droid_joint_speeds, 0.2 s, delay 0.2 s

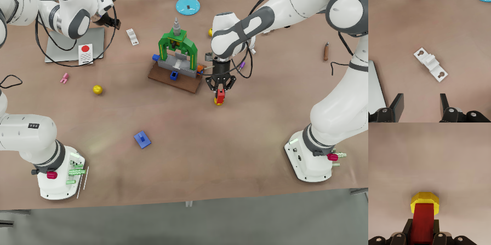R joints 8 24 34 -129 8 127 34, 263 -178 57, -51 -1 -86, 2 -100 0, 29. L joints -4 11 -16 -134 14 173 -10, 591 299 187, 45 -19 -87, -38 -93 1, 50. Camera -315 14 1057, 41 -2 -91, -6 -100 -1

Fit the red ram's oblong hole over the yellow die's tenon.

[-0.01, -0.02, 0.00, 0.01, 0.01, -0.04, -0.01, 0.50, -0.07, -0.03, 0.04, -0.04, 0.08, 0.02, -0.11, 0.43]
